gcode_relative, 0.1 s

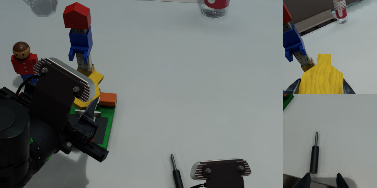R 240 -103 41, 80 24 -55, 22 -97 -11, 30. L 330 90 169, 91 -33 -25, -39 -88 -25, 45. Camera -31 -29 623, 63 5 -77, 7 -100 0

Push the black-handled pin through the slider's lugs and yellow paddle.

T1 G91 G1 X2.6 Y5.2 Z-2.1 A-1.0 B-0.6 C0.0 S31.6
T2 G91 G1 X3.8 Y6.6 Z-0.5 A-3.2 B1.1 C2.0 S0.0
